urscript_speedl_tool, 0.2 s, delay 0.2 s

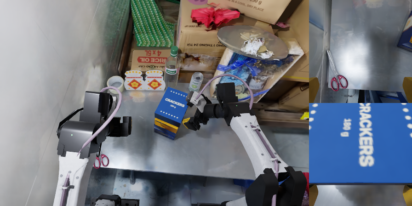R 143 683 325, -67 68 30, 43 2 90, 93. L -159 579 233, 0 88 47, 100 2 -3, 93. Camera 866, -1 88 48, 100 1 0

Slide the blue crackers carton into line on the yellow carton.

speedl(in_tool([-0.032, 0.001, -0.173, 0.00, -0.01, 0.02]), a=5) # right
rq_move(0) # right
speedl(in_tool([0.000, 0.000, 0.000, 0.00, 0.00, 0.00]), a=5) # left
rq_move(1) # left
